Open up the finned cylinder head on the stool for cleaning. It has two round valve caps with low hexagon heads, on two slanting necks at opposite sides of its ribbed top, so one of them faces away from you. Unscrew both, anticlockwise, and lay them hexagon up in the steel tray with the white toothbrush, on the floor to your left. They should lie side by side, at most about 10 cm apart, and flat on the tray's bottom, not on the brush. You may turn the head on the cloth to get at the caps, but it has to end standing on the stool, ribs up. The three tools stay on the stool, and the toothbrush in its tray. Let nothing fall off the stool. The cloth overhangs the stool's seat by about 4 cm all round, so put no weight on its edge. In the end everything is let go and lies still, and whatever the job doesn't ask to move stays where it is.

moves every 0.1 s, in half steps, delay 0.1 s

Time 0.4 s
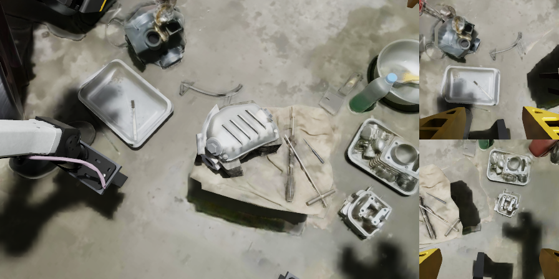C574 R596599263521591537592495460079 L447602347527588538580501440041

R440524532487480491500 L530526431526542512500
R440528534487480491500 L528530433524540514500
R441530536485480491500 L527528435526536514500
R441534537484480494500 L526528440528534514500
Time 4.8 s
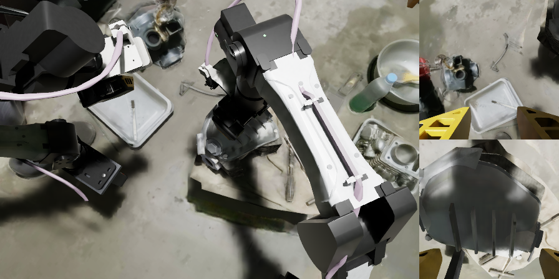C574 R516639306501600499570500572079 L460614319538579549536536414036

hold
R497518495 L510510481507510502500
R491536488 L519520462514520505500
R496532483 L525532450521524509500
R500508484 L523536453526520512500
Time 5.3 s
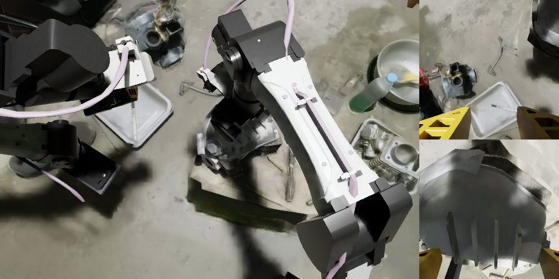C574 R515646305502600497569501573079 L464616312543578546522540411036

R502486493 L525534459530516511500
R503482497 L526536463532514511500
R503488495 L529536466531514509500
R503490495 L530536465533516506500
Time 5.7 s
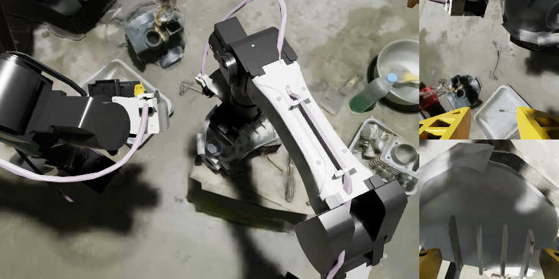C574 R515646304502600497568501573079 L470623302545576547504551414036

R503504495 L531538467533518508500
R503516497 L531538467535518510500
R505514495 L534540471535520510500
R504508493 L536542470535520510500
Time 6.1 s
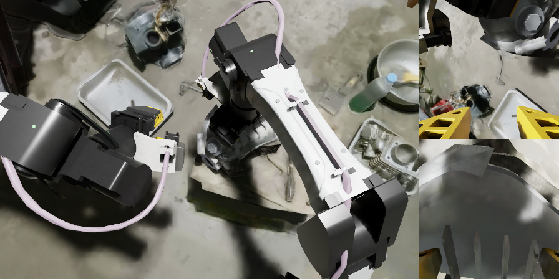C574 R515649305501600499569500573079 L477631293547572551488562423036

R504508493 L537542476536522512500
R504506493 L538544480538526513500
R506506492 L521530495532518511500
R504506493498502499460 L517528502532518513500
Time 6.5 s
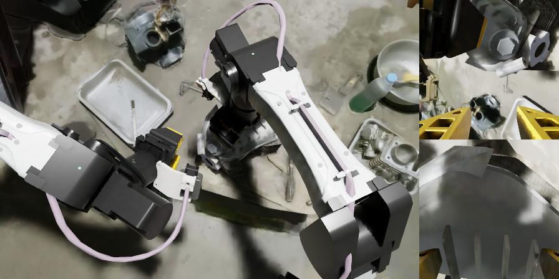C574 R515649305501600499569500573079 L484638287550568554476570433036

R504506493498502499460 L522528505530518511500
R504502493498500499460 L524532504530518513500
R504502493498500499460 L509522510528514512500
R504500493498500499460 L506518515525510510500
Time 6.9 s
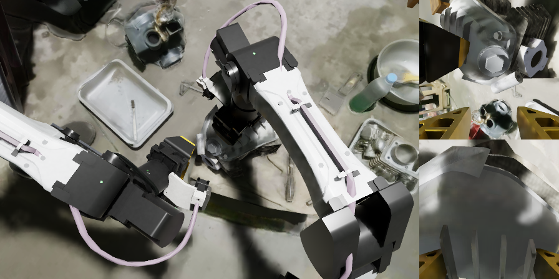C574 R515649305501600500569500573065 L489642286552565555468575441036

R504500493 L507516519523508509500
R505500495 L509518518523508509500
R503498495 L505518521521508509500
R503498495 L503516522521506509500
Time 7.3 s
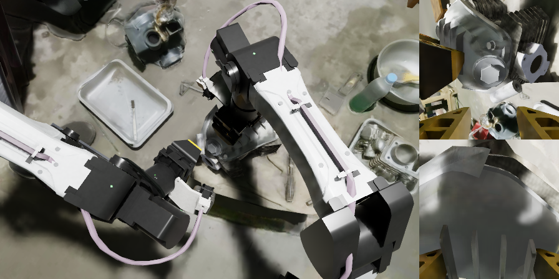C574 R515649305501600500569500573065 L492645286554563555464577447036

R503498497 L502514522519506510500
R503496497 L502516522518504508500
R503496497 L501514520518504508500
R503496497 L497510519516502506500
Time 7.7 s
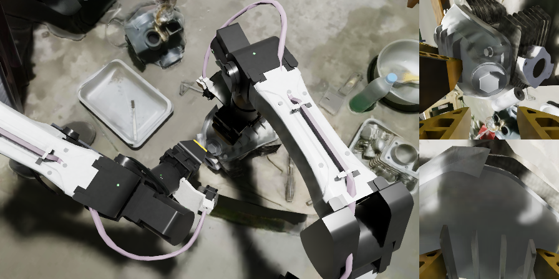C574 R515649305501600500569500573065 L493647286555562556460578452036

R501496498 L492506518514500505500
R501496498 L492504518511498503500
R501496498 L492502517511498501500
R501496498 L492502517509496502500
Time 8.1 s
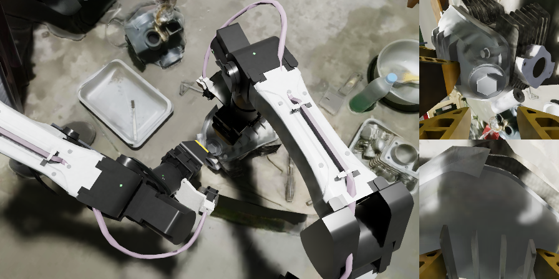C574 R515649305501600500569500573065 L493647287554562557459579454036

R501496498 L493502514509498502500
R501496498 L496500509
L497502505
hold
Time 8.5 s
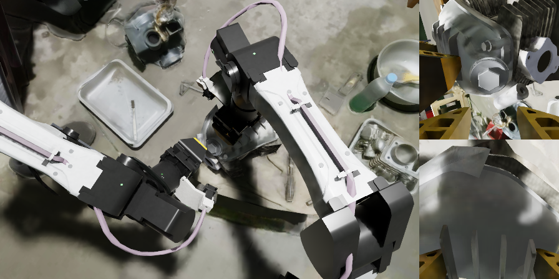C574 R515649305501600500569500573065 L493647289554560560459580457036

hold
hold
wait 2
L512506505500498500500
L526512512
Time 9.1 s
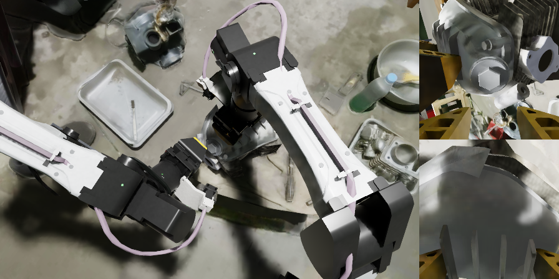C574 R515649305501600500569500573065 L493648289553560560459580457036

L534518514501498498500
L534518512
L525516508
L517512508
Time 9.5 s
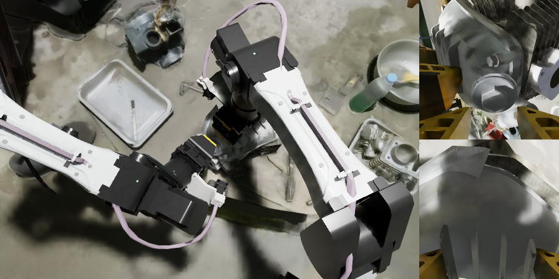C574 R515649305501600500569500573065 L498650292553558562461581457036

L509508502
L505506497
L503504495
L503504495
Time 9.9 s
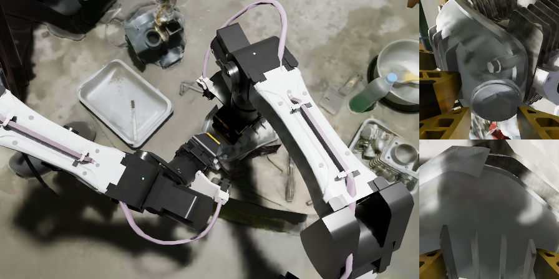C574 R515649305501600500569500573065 L499651293553558562460582458036

L505502495
L505504497496502499492
L505504497496502499491
L501506498496502501468
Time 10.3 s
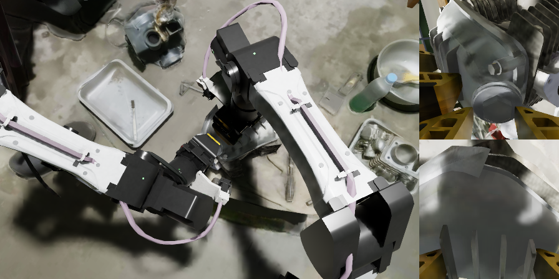C574 R515649305501600500569500573065 L500651292553558562461582458028

L501504498498502500471
L502498500500500500480
L502498500500500500480
L502498500500500498480
L502498500474472469490
L502498500448444441490
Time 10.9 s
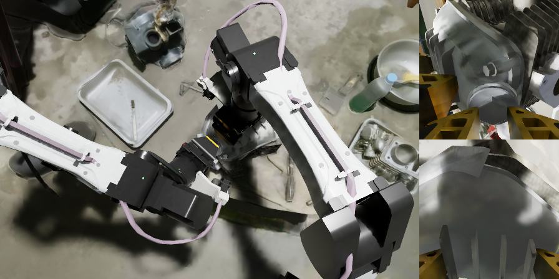C574 R515649305501600500569500573065 L499652292553559561461581456021

L502498500425420416490
L502496500411406401490
L501496498405400394490
L501496498405398392490
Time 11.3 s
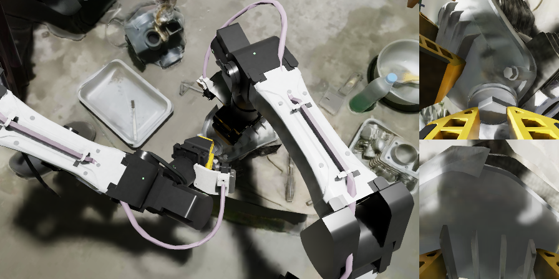C574 R515649305501600500569500573065 L499652292553559561516564424021

L500494500405396392490
L500494500405396392490
L500492500405396392490
L498492500405396392490
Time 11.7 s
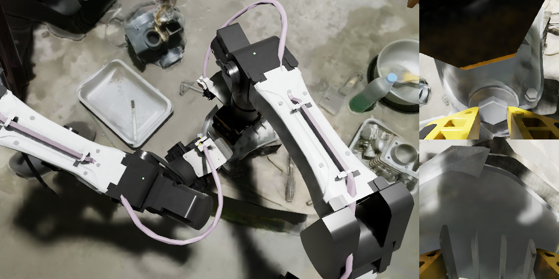C574 R515649305501600500569500573065 L500652291554559560572505431021

L495488497430424421490
L495488497456450449490
L489488499476472471490
L484486496490484484490
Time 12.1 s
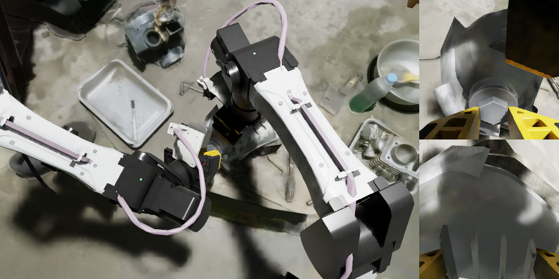C574 R515649305501600500569500573065 L499652291554559560584464459021

L483486498496490491490
L479486499499494494490
L478488502501496496490
L477486500
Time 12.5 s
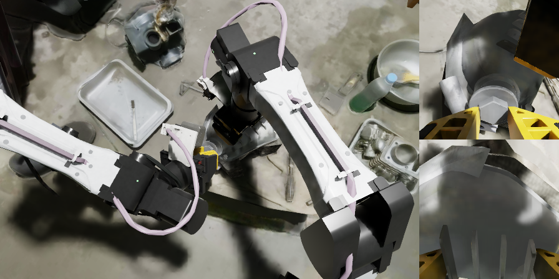C574 R515649305501600500569500573065 L497651290554560560584462463021

L479486497
L486484495500498494490
L491484498500498494490
L494486500500498494490
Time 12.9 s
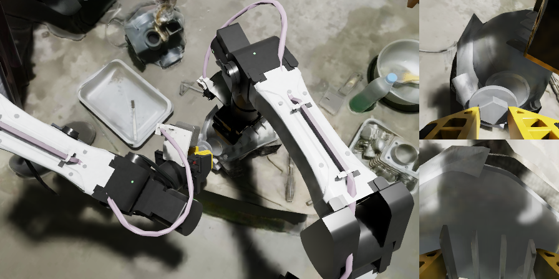C574 R515649305501600500569500573065 L495651290553560560585463463021

L496486499503498495490
L494486500
L496486499
L500486498500500494490
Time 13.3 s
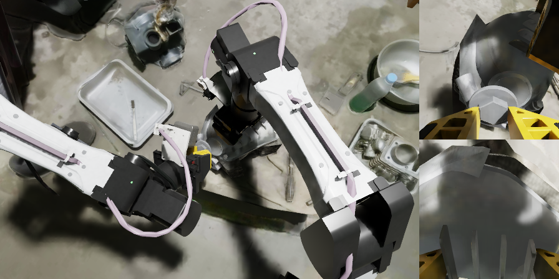C574 R515649305501600500569500573065 L494651290553560561585463463021

L500490498
hold
hold
hold
